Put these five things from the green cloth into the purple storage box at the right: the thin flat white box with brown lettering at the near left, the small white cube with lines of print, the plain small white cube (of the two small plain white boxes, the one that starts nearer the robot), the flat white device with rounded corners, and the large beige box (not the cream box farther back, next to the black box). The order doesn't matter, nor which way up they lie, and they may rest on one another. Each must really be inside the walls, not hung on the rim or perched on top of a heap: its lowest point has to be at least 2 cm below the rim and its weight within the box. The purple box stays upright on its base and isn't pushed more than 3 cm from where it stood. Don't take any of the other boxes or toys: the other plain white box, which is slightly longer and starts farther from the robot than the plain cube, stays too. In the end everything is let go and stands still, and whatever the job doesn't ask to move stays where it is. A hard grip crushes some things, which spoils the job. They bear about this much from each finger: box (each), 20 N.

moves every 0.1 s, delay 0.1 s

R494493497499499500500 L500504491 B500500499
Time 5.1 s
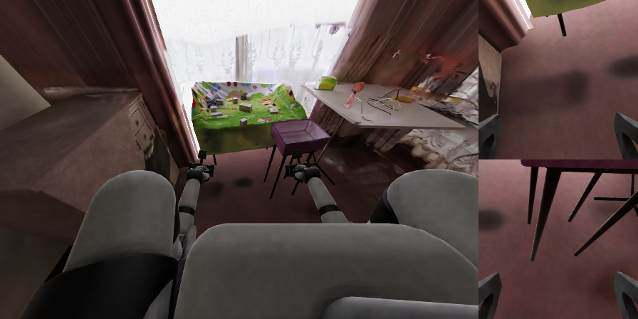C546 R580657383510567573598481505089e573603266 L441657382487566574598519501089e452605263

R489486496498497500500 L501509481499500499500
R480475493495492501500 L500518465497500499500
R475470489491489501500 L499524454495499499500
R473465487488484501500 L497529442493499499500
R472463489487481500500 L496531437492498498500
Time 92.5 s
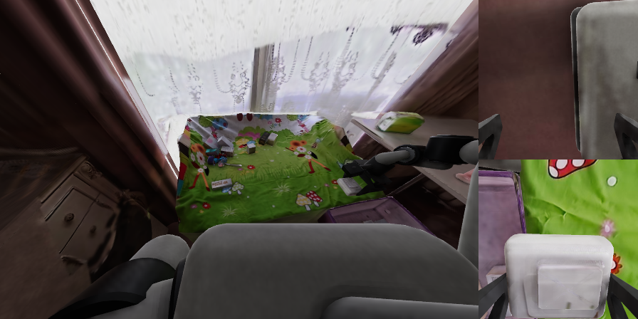C546 R607615317482598497486500599073e613513247 L438712257501598521600500493089e432591206

R527508440501497499500
R523524445
R520538452499498500500
R513554469
R506563482
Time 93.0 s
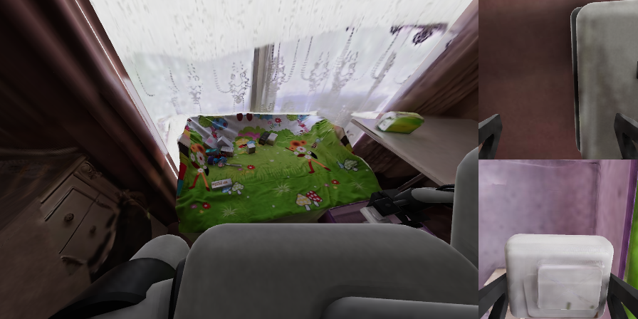C546 R620628290484599497483500598073e611511241 L438712257501598521600500493089e432591206

R496563495
R494559496
R496546498
R497536499
R499524502
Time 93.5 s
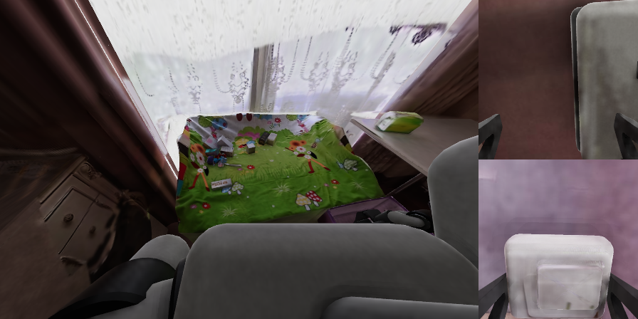C546 R619653288482598495482501598073e615526251 L438712257501598521600500493089e432591206

R500518503
R500513500
R500510500
R501506501501499500517
R501503502501499500517
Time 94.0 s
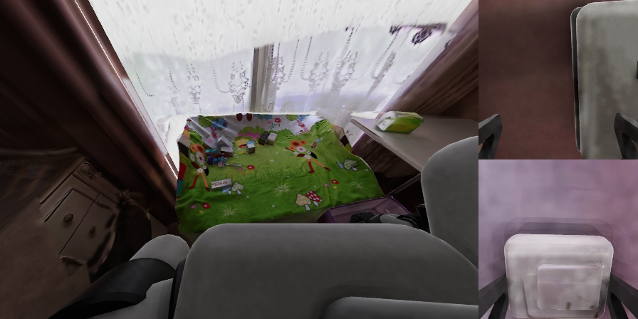C546 R619658288482598496482501598078e616531254 L438712257501598521600500493089e432591206

R500502501501499500511
hold
hold
hold
hold
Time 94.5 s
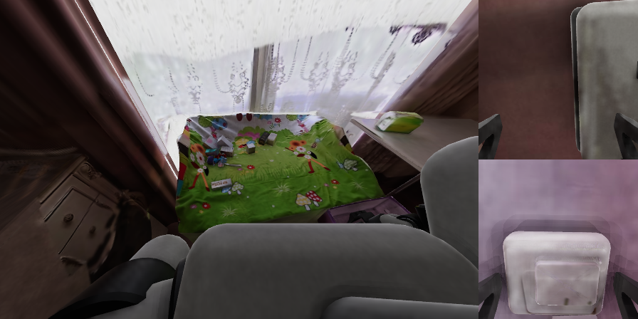C546 R619658288483598496481500598088e616531254 L438712257501598521600500493089e432591206

hold
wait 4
R500489500
R500479500
R501461501
R503450499
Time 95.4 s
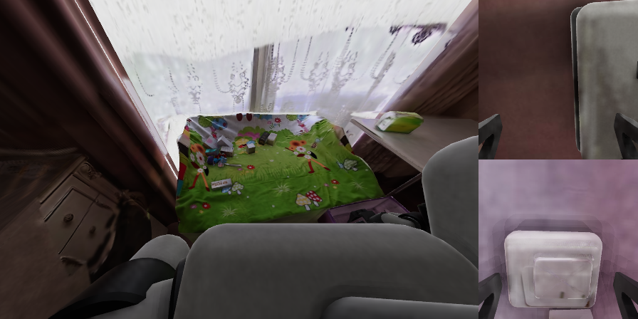C546 R619654289482598497480500598088e615528251 L438712257501598521600500493089e432591206

R502439500
R501434500
R491434506501500499500
R483436511
R465450520500500499496
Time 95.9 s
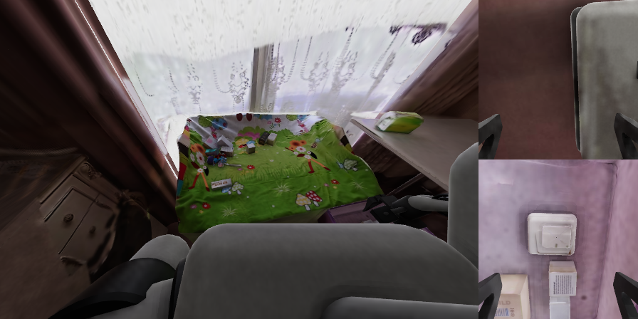C546 R615622291483598497479500598088e611509239 L438712257501598521600500493089e432591206

R456463526500500498500
R447478533501498498493
R443489533
R440496534500498499494
R438498534500497500500
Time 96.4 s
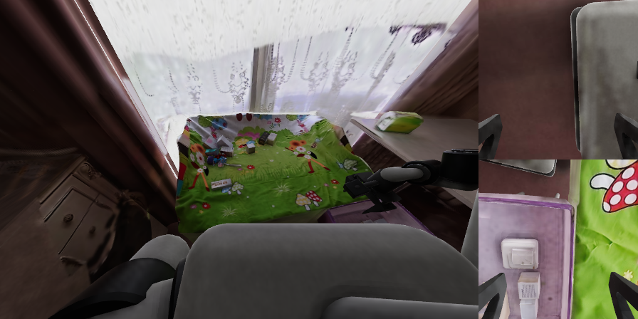C546 R592612307488599497479500598079e610508239 L438712257501598521600500493089e432591206

R438498535500497499494
R438498533500497499500
R434498531500496500493
R435498529500496499495
R434498526500496499493
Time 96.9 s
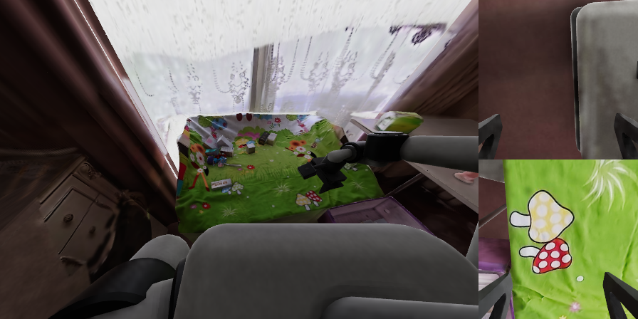C546 R564613324492600498477500597069e611521259 L438712257501598521600500493089e432591206

R431497522500496499500
R431497518500496498495
R432498515500497498500
R430498508500496499500
R430499502500496498500
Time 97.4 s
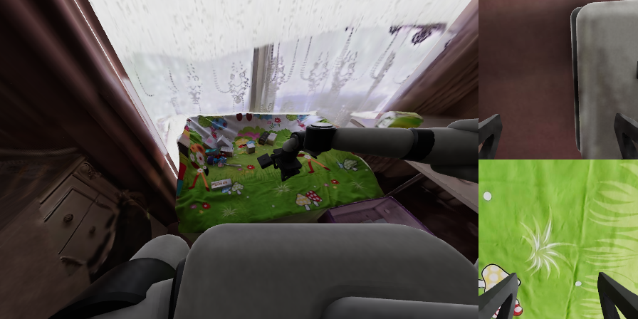C546 R535612334495600500474499597063e602534282 L438712257501598521600500493089e432591206

R430498500500497498500
R429497500500497498500
R430499499500497498500
R430500498500497498500
R432506498500497499500
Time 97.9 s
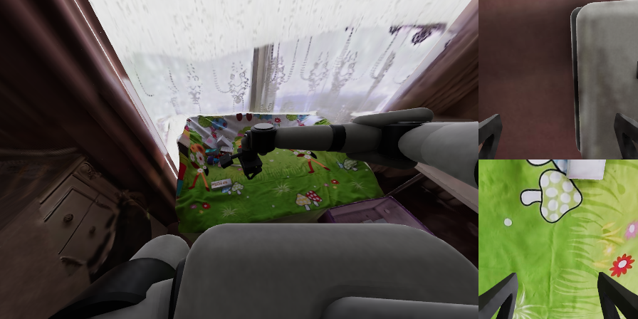C546 R502612336498600500472499596063e577542301 L438712257501598521600500493089e432591206

R434511498500497499500
R453521496
R468528493
R487528494
R496524497
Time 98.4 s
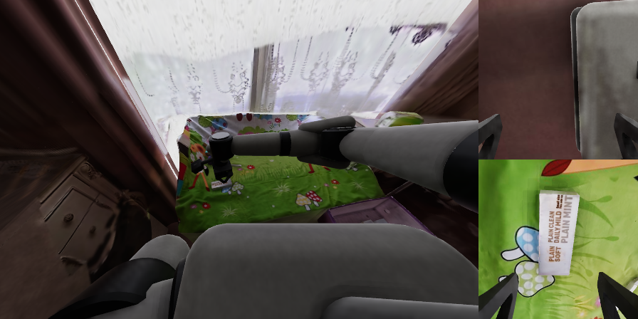C546 R478622337499600501470499595063e554549307 L438712257501598521600500493089e432591206

R499513498
R500506498
hold
hold
R500503498500500500500
R499506498500502500500
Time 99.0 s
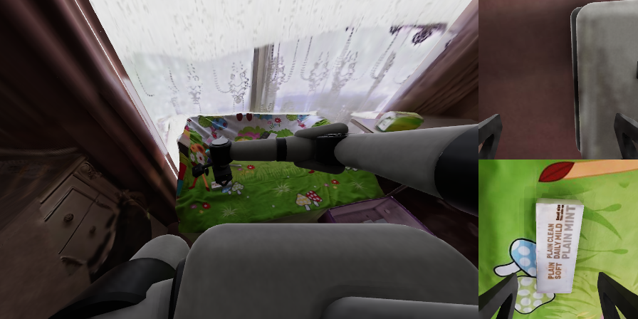C546 R478625337499600500470499595063e553553306 L438712257501598521600500493089e432591206

R500508498499503499500
R501509498499504499500
R501509498500504500500
R500509498500504500500
R501509498
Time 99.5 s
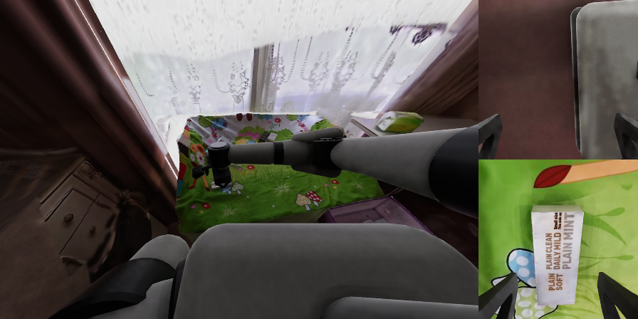C546 R478629336499600500476500597063e551555306 L438712257501598521600500493089e432591206

R501508499
R501507499
R501506499500500499495
R500505499500499499495
R500504498500499500495
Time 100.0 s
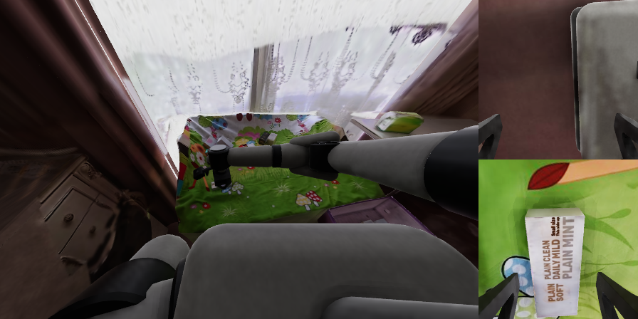C546 R478631337500600500477500597058e551557305 L438712257501598521600500493089e432591206

R500502499500500500495
R501501498499500500495
R501501499499500500495
R501501498499500500495
R502501498499500500495
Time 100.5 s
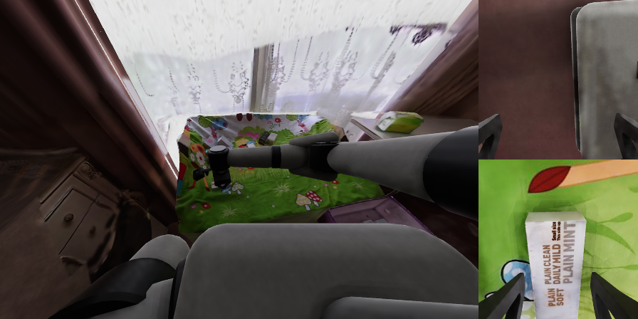C546 R478632337499600501477499597050e550558305 L438712257501598521600500493089e432591206

R501501499499500500495
R501501499500500500495
R501500499500500500495
R501500499500500500495
R500500500500500500495
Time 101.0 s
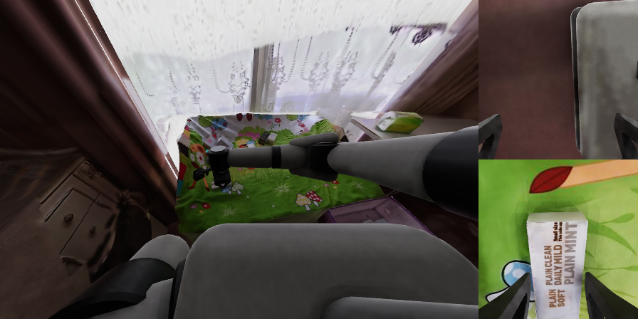C546 R478632336499600500476500597040e551558305 L438712257501598521600500493089e432591206

R500500500500500500495
R500500500500500500495
R500500500500500500495
R500500500500500500495
R500500500500500500495
